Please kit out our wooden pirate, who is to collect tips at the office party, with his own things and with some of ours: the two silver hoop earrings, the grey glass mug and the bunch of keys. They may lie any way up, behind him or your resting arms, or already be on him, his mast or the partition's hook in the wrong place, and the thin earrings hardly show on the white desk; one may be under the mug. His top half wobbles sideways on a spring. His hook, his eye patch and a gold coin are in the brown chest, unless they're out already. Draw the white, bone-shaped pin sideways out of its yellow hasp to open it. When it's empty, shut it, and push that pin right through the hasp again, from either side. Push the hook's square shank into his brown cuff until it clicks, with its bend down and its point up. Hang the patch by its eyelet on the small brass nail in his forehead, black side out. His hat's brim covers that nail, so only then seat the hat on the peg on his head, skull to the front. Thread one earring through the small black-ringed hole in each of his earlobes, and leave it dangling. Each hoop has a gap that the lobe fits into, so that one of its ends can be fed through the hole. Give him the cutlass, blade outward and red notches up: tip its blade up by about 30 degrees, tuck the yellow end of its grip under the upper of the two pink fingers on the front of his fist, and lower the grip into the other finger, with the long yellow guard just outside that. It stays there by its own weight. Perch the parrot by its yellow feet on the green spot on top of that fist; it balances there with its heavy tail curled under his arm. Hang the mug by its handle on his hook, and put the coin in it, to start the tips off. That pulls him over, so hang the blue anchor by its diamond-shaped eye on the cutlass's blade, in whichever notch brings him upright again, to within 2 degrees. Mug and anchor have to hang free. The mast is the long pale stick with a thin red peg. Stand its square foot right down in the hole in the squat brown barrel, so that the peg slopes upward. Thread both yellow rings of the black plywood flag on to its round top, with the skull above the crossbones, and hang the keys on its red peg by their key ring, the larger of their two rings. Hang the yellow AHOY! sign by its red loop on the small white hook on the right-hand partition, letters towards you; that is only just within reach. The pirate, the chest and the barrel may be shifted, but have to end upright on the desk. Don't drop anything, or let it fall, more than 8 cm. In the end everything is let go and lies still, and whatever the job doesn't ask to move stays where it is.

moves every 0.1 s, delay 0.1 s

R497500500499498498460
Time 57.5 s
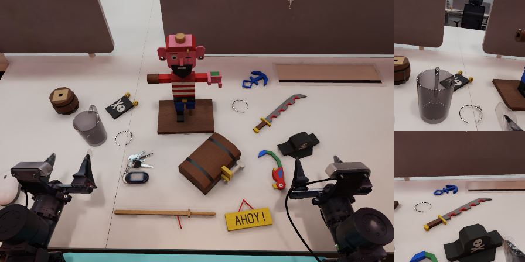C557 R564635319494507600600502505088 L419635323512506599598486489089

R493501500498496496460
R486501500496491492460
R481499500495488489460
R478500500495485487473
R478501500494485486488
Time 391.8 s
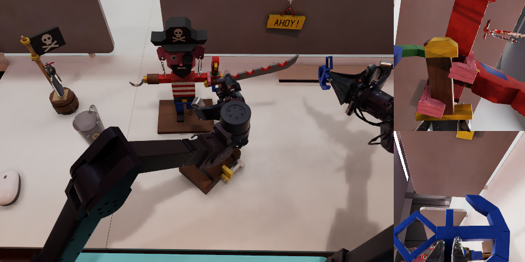C557 R579618370444510582519598501007 L517625374499498600470405498021

L498501501500499505490
L498501501500499505490
L498501501500499505490
L498502501500499506490
L498502501500499505490
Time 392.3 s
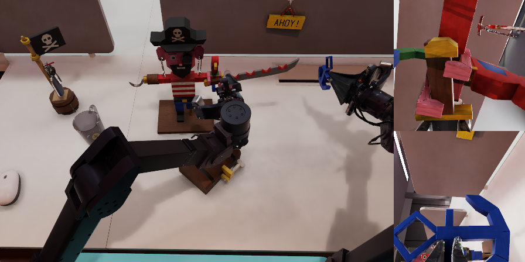C557 R579618370444510582519598501007 L517625374499498600477403498021

L498502501500499505490
L498502501500499505490
L499503501500499505490
L499503501500499505490
L498503500500499505490
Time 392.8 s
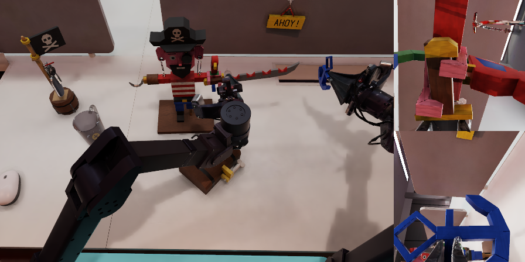C557 R579618370444510582519598501007 L517626374499498600483401498021

L498502501500499505490
L498502501500499505490
L499502501500499505490
L499502501500499505490
L498502501500499505490
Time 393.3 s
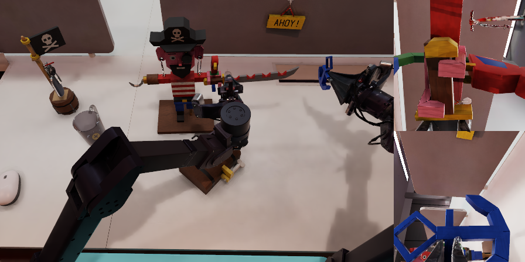C557 R579618370444510582519598501007 L517626374499498600490401498021

L498501501500499505490
L498501500500499505490
L498502500500499505490
L498502501500499504490
L499502501501499504490
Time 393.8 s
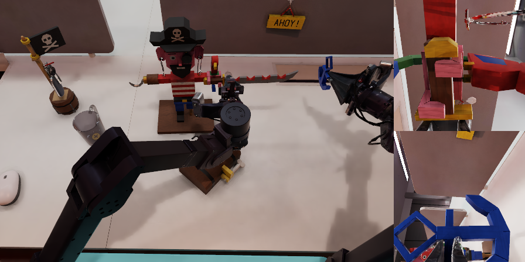C557 R579618370444510582519598501007 L517627374500499600497400499021

L499501501501499503490
hold
hold
hold
hold
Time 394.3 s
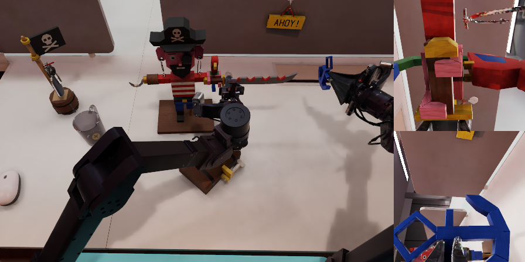C557 R579618370444510582519598501007 L517627374499498600499400498020

hold
L499500500500500500514
L499500500500500500508
L500500500500500500506
hold
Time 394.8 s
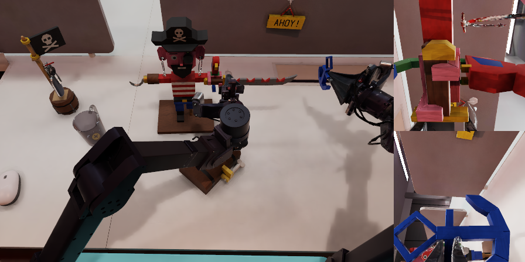C557 R579618370444510582519598501007 L516627374499498600499400498029

hold
hold
L500501494
L500500489
L500499483
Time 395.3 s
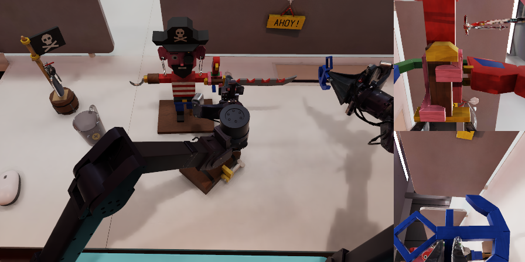C557 R579618370444510582519598501007 L516628373499498600500400498029

L500495483
L500495485
L500496488
L500496491
L500496492
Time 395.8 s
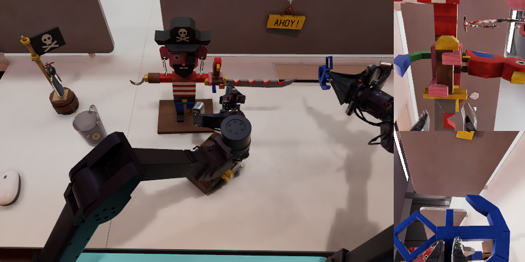C557 R579618370444510582519598501007 L517628367499498600500400498029

L499497492
L500497491
L500497491
L500496494
L500496497
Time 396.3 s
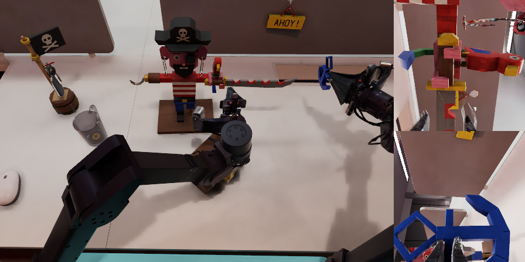C557 R579618370444510582519598501007 L517628363499498600500400498029

L499497498
L499497498
L500497498
L500497499
L500498499
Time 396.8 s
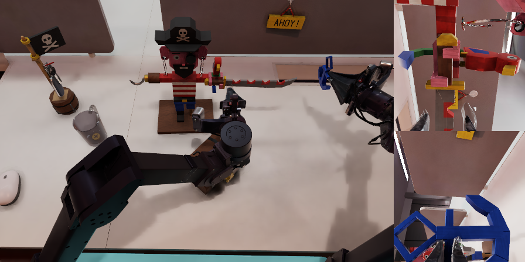C557 R579618370444510582519598501007 L517628363499498600499400498029

hold
hold
hold
hold
L496501499498500503540
L492503497497500505540
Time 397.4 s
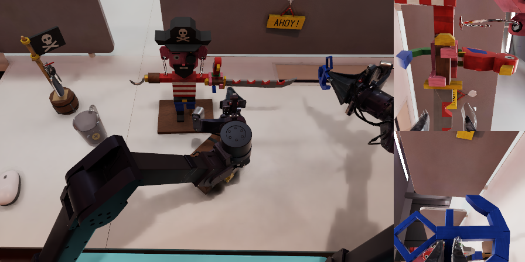C557 R579618370444510582519598501007 L516627363499498600500400498036

L483506495494500511540
L476509494492500515526
L470509493491501518514
L468509493491502519505
L466508493490503520500
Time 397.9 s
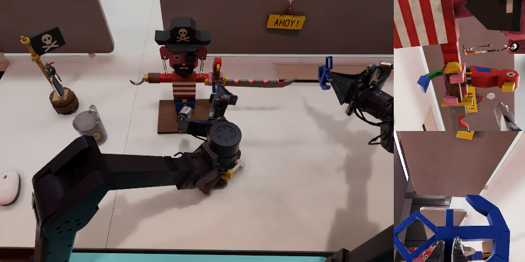C557 R579618370444510582519598501007 L504629359499509600522403509088

L465507494490504520500
L464507494489504520500
L464508494489505520500
L478507497493503513500
L478507497493504513500
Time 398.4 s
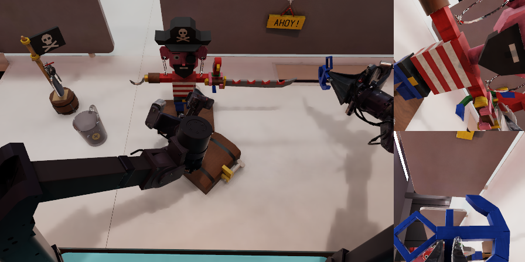C557 R579618370444510582519598501007 L487629356500522598547414520088

L471507496490505515500
L475505498493503512500
L477506498493503512500
L474509496491505514500
L472505497492504513500
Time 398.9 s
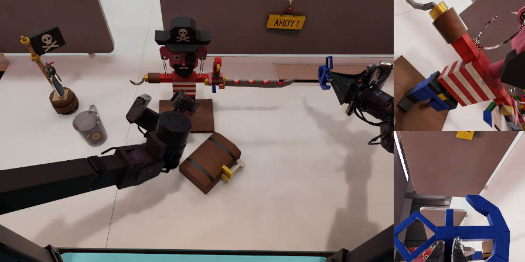C557 R579618370444510582519598501007 L475630354501533594563427525088

L478506497493503510500
L484508497493503509500
L484507497493503509500
L475507496492504511500
L468508495490506514500
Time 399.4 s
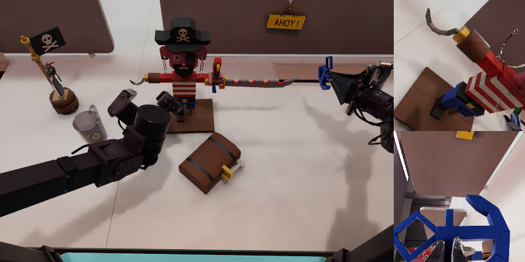C557 R579618370444510582519598501007 L465630353501542591574439528088

L463509495488507516500
L463511493486508516500
L476510494490506511500
L477511494489506511500
L471512494487508513500
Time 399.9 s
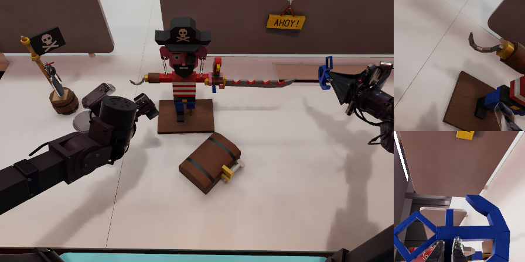C557 R579618370444510582519598501007 L451632350500555583587458528088

L476508495490505510500
L478508495490507510500
L473509495488509511500
L464511496486510512500
L466512496485512512500
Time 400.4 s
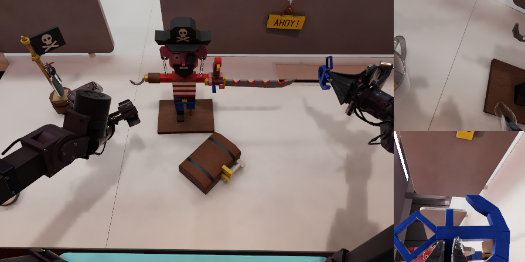C557 R579618370444510582519598501007 L438635349498567574594476524088

L467515498484513511500
L471516500484512510500
L481513500488509506500
L486511501491508504500
L486510503493507503500
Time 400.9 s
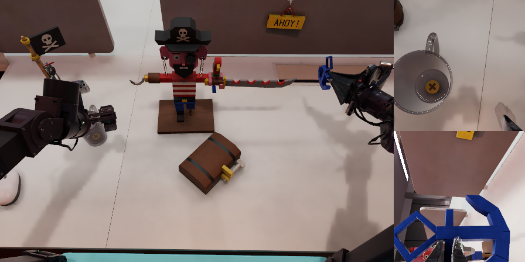C557 R579618370444510582519598501007 L423639349498581559599494511088

L486511503493506503500
L489509503494505502500
L491507503494504501500
L495505502496503500500
L496505501497502500500
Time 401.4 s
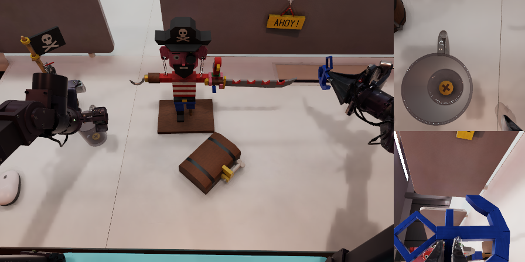C557 R579618370444510582519598501007 L418642351499585553600498505088

L495506501497502500500
L493507502496502500500
L494507503496502500500
L496505502497502500500
L498504501
